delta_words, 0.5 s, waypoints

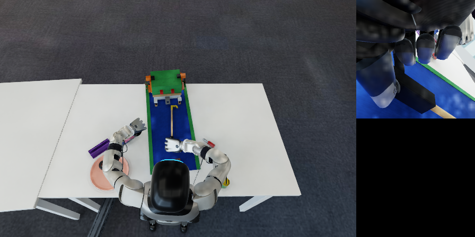R -12 1086 480, 0 85 52, 100 -2 3, 17, tips -10 -82 123, -12 -112 123, -1 -83 78, 13 -85 73, 29 -88 66. L -193 1066 550, -3 100 -2, 68 3 73, 3, tips 23 83 128, 20 99 127, 19 80 82, 32 83 74, 44 86 63. Camera 1119, 2 86 51, 100 -2 0

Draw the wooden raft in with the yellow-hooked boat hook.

R left 1 up 4 away 3 cw 1 tipleft 1 close 17 L left 5 up 5 away 10 tipnear 3 ccw 8 tipright 4 close 3t500499500i500501500
